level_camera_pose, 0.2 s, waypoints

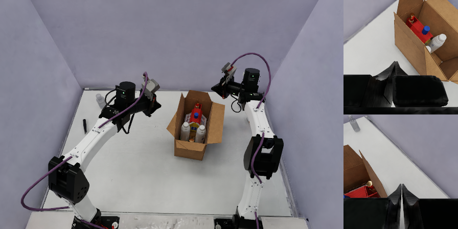R 196 739 661, -75 26 61, 63 0 78, 0. L -63 713 539, 73 37 57, 63 -5 -78, 0. Camera 980, -1 83 56, 100 1 0
R549685415425526561563500578000 L484678385573537557563495422000

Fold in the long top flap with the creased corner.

L491684392584526547548501412000
